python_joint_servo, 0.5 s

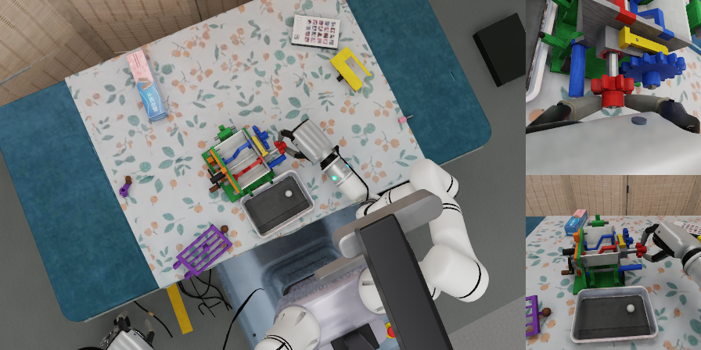R joints 42 -109 5 -75 -63 81 -16, 433 -76 102, 31 67 -68, 87 10 49, 17, tips -11 76 129, -9 118 135, -17 87 82, -34 86 77, -53 91 74. L joints 9 -78 17 -90 73 114 0, 179 479 152, 58 -18 -79, 74 52 43, 48, tips -5 60 135, -4 130 143, 7 85 85, 25 87 81, 44 93 78. Camera 255 77 1385, 10 -5 -99, -44 -90 0
right.servo_j([0.736, -1.904, 0.092, -1.313, -1.107, 1.416, -0.277])
right.gripper.move(0.017)
right.move_thumb(-0.011, 0.076, 0.129)
right.move_index(-0.009, 0.118, 0.135)
right.move_middle(-0.017, 0.087, 0.082)
right.move_ring(-0.034, 0.086, 0.077)
right.move_little(-0.053, 0.091, 0.074)
left.servo_j([0.150, -1.366, 0.295, -1.567, 1.272, 1.987, 0.006])
left.gripper.move(0.048)
left.move_thumb(-0.005, 0.060, 0.135)
left.move_index(-0.004, 0.130, 0.143)
left.move_middle(0.007, 0.085, 0.085)
left.move_ring(0.025, 0.087, 0.081)
left.move_little(0.044, 0.093, 0.078)

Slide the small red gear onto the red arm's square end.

right.servo_j([0.748, -1.895, 0.087, -1.320, -1.107, 1.403, -0.282])
right.gripper.move(0.000)
left.gripper.move(0.053)
left.move_thumb(-0.005, 0.061, 0.135)
